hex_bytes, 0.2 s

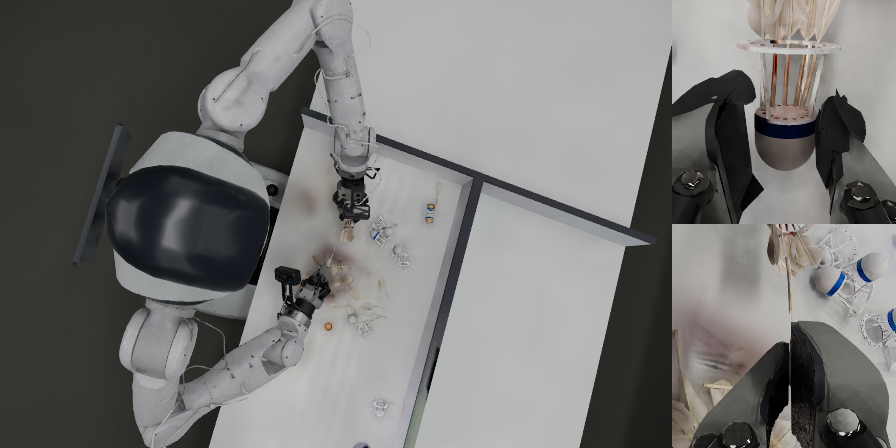R -34 1352 7, 44 35 82, 79 -59 -18, 0. L 31 1401 156, -4 69 -72, -100 -3 3, 24. Camera 1462, 0 100 10, 100 0 0

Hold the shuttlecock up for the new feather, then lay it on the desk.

7ED7F28347CC814622FFF8047FC8047FB7F4805DAA
